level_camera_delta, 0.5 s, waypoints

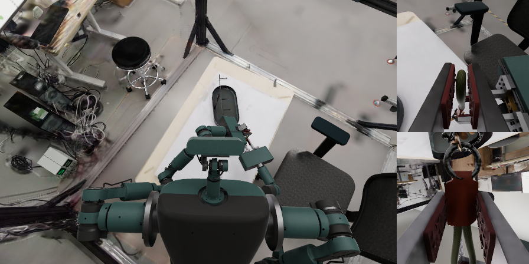R 236 1041 308, -36 21 91, -93 -14 -34, 19. L 233 961 329, 82 55 16, 30 -18 -94, 9. Camera 1185, -1 95 33, 100 1 0

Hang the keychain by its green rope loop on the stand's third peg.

R500500500500500500517 L500500500500500500491
